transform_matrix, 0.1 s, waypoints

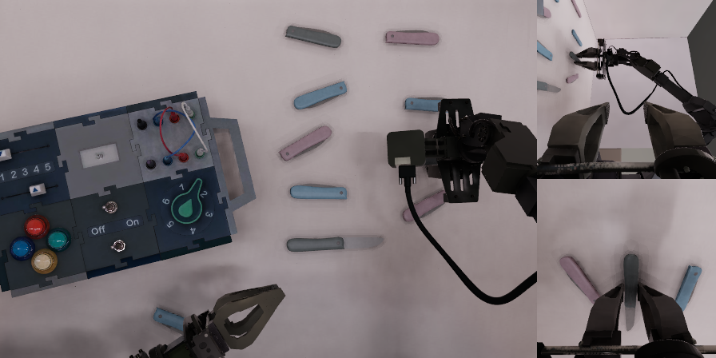R 396 -365 15, 0 0 -100, 100 0 0, 19. L 216 -78 196, 50 -87 1, 0 1 100, 44. Camera 301 -4 844, 8 -11 -99, -4 -99 11
right matrix: 0.001 1.000 -0.001 0.396 1.000 -0.001 0.002 -0.365 0.002 -0.001 -1.000 0.015; gripper: 0.019
left matrix: 0.866 0.000 0.501 0.216 0.501 0.013 -0.866 -0.078 -0.006 1.000 0.011 0.196; gripper: 0.044

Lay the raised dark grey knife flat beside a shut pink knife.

right matrix: 0.010 1.000 0.011 0.398 1.000 -0.010 -0.002 -0.367 -0.002 0.011 -1.000 0.016; gripper: 0.000
left matrix: 0.864 -0.004 0.504 0.216 0.504 0.001 -0.864 -0.078 0.003 1.000 0.003 0.196
